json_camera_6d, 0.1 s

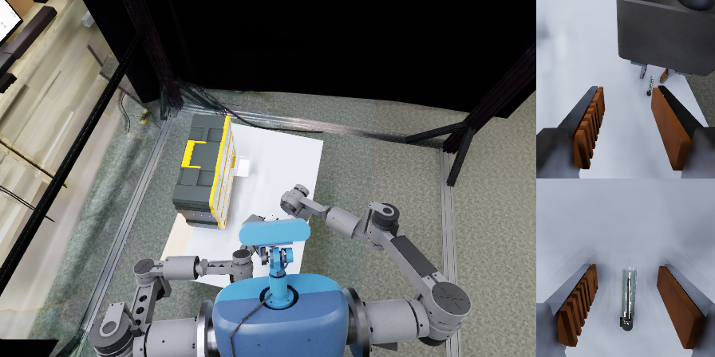R 112 167 1335, -2 42 91, 76 59 -26, 36. L 16 158 1166, 33 -27 91, 89 40 -21, 28. Camera 1284, -1 -45 -89
{"right": {"position": [0.112, 0.167, 1.335], "rotation": [0.644, -0.687, 0.337, 0.765, 0.591, -0.257], "gripper": 0.036}, "left": {"position": [0.016, 0.158, 1.166], "rotation": [0.305, -0.879, -0.367, 0.895, 0.396, -0.206], "gripper": 0.028}}

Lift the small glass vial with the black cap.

{"right": {"position": [0.111, 0.168, 1.337], "rotation": [0.643, -0.687, 0.337, 0.765, 0.590, -0.257], "gripper": 0.035}, "left": {"position": [0.016, 0.158, 1.166], "rotation": [0.305, -0.878, -0.368, 0.895, 0.397, -0.206], "gripper": 0.028}}
